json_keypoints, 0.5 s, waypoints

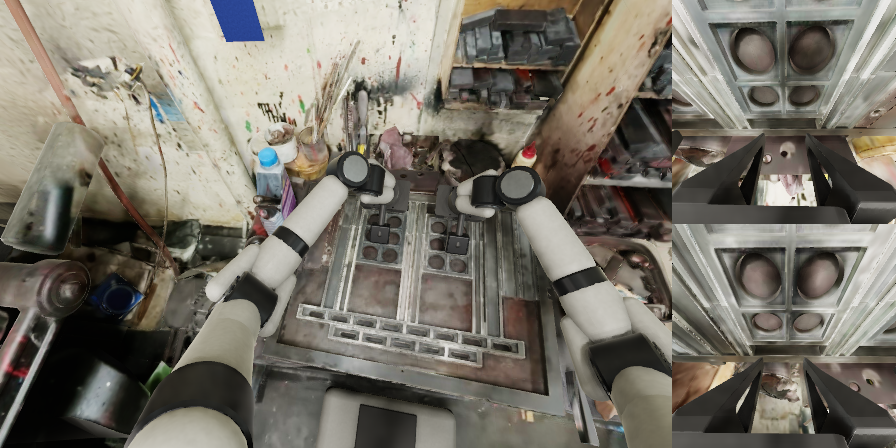R 577 -91 50, 39 -2 -92, 3 100 -1, 49. L 581 70 54, 40 0 -92, 3 100 1, 50. Camera 123 43 735, 48 17 -86, 17 -98 -10
{"right": {"points": [530.5, -88.5, 160.7, 576.1, -124.8, 50.3, 578.1, -56.3, 49.9]}, "left": {"points": [533.8, 70.1, 164.6, 582.2, 104.4, 54.7, 580.5, 34.8, 54.2]}}

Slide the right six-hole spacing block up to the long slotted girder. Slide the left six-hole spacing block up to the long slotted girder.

{"right": {"points": [555.7, -82.3, 130.5, 591.4, -118.6, 16.4, 592.9, -49.1, 15.9]}, "left": {"points": [558.6, 67.2, 132.4, 597.2, 101.2, 18.4, 595.2, 31.1, 18.5]}}
